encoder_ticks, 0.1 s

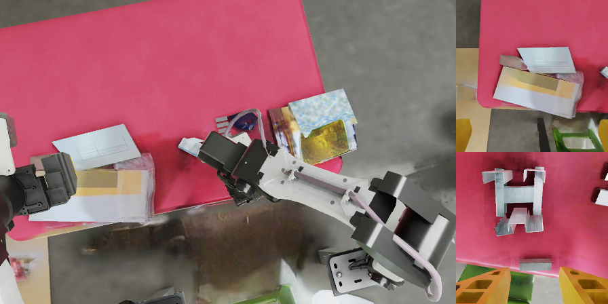R joints 45 103 61 -48 1 33, 211 -38 21, 0 -1 -100, 20 -98 1, 37. L joints 13 77 97 -85 6 12, 271 296 311, 45 0 -89, 0 -100 0, 94. Camera 111 36 959, 19 -5 -98, -23 -97 0
2560,3225,2738,1503,2054,2429,37,2196,2927,3157,1086,2117,2182,94

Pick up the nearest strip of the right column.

2559,3233,2731,1516,2054,2412,36,2196,2927,3157,1085,2117,2182,94
